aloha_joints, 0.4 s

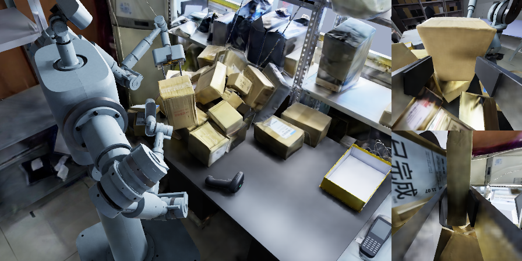R joints 118 -107 -145 -70 34 37 -105, 319 325 124, 30 85 -43, 26 36 90, 24. L joints -124 -82 73 -81 -79 132 82, 465 330 267, -27 -89 -37, -93 34 -12, 72. Camera -76 -810 1089, 37 63 -68, 86 -50 0
[-2.156, -1.439, 1.273, -1.415, -1.371, 2.296, 1.436, 0.82, 2.059, -1.864, -2.532, -1.215, 0.592, 0.641, -1.834, 0.27]

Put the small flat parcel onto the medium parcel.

[-2.156, -1.439, 1.273, -1.415, -1.371, 2.296, 1.436, 0.81, 2.054, -1.860, -2.535, -1.220, 0.587, 0.633, -1.838, 0.47]
